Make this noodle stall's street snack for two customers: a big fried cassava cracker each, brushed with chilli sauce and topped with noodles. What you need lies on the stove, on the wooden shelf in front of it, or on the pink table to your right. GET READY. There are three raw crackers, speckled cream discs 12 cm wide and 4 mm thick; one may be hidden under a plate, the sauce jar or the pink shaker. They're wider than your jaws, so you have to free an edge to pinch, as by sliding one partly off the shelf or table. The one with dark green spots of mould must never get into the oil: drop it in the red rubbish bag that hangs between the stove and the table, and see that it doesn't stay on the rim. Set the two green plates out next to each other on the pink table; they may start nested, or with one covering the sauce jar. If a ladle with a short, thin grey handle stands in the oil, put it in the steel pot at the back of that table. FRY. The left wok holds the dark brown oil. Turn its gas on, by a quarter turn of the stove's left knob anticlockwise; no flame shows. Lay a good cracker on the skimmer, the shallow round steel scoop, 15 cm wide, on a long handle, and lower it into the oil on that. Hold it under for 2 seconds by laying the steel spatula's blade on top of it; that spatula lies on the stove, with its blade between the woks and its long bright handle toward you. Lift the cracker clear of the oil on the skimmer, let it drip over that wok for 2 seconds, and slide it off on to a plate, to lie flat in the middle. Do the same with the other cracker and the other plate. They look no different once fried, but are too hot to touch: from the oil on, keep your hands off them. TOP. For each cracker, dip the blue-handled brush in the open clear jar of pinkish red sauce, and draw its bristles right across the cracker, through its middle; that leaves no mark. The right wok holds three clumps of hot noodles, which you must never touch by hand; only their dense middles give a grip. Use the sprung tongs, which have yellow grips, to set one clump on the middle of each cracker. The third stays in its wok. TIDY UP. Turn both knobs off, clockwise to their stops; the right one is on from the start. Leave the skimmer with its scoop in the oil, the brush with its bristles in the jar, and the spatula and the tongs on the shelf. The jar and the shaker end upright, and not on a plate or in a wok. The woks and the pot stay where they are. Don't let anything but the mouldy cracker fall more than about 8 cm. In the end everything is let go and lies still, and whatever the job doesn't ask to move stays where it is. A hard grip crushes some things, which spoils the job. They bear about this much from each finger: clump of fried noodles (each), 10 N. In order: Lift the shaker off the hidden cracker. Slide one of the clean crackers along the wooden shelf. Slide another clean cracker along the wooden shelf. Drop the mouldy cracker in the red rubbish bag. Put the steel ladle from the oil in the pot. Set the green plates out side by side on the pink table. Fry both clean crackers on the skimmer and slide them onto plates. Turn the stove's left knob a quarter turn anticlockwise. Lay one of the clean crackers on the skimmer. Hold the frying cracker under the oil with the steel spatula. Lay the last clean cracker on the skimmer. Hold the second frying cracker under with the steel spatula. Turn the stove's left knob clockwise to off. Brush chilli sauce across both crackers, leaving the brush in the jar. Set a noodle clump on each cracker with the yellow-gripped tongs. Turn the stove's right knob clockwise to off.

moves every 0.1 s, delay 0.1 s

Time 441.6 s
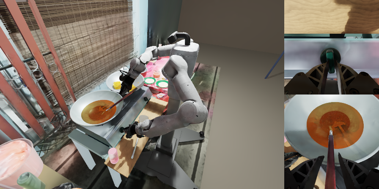C539 R459658444449582476461503592034e522610533 L465711401427557537455500411014e564615359

L500501499499500500519
L500501499499500500519
L500501499499500500512
hold
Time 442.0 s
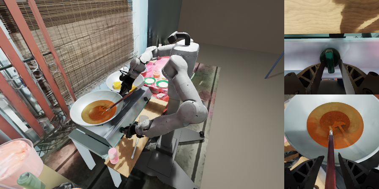C539 R459658444449582476461503592034e522610533 L464711401427557537455499411031e564615359

hold
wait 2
L504496498
L508492496
L510490494
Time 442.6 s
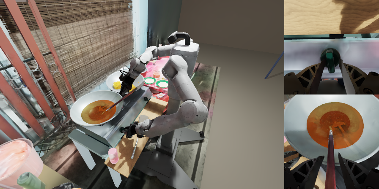C539 R459658444449582476461503592034e522610533 L466710401427557537455499411032e565614358

L511490493
L509492495
L509492495501500500514
L510491495501500500514
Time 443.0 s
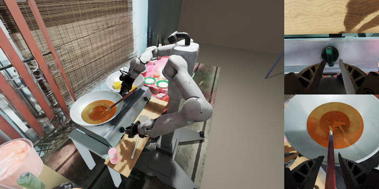C539 R459658444449582476461503592034e522610533 L469707399427557537455499411035e568609358

L511492493500500500509
L511492494
L511491494
L509493495
